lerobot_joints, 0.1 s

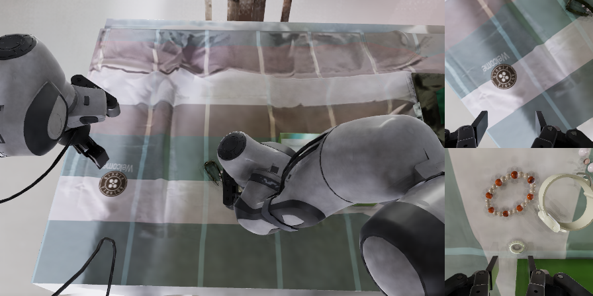R joints 13 19 15 -137 -38 138 -31, 408 -148 34, 0 -38 -93, 100 1 0, 40. L joints 6 -19 -6 -144 -2 125 36, 426 308 256, 0 0 -100, -58 -82 0, 63. Camera 69 -7 964, 48 1 -88, 3 -100 0
{"right_j1.pos": 12.6, "right_j2.pos": 18.9, "right_j3.pos": 15.0, "right_j4.pos": -137.4, "right_j5.pos": -38.3, "right_j6.pos": 137.8, "right_j7.pos": -31.1, "right_grip.pos": 46, "left_j1.pos": 5.9, "left_j2.pos": -19.1, "left_j3.pos": -5.7, "left_j4.pos": -143.8, "left_j5.pos": -1.9, "left_j6.pos": 124.8, "left_j7.pos": 36.4, "left_grip.pos": 71}

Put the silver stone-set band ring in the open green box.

{"right_j1.pos": 13.1, "right_j2.pos": 21.8, "right_j3.pos": 14.1, "right_j4.pos": -136.1, "right_j5.pos": -39.8, "right_j6.pos": 139.1, "right_j7.pos": -29.5, "right_grip.pos": 46, "left_j1.pos": 5.9, "left_j2.pos": -19.1, "left_j3.pos": -5.7, "left_j4.pos": -143.8, "left_j5.pos": -1.9, "left_j6.pos": 124.8, "left_j7.pos": 36.4, "left_grip.pos": 70}
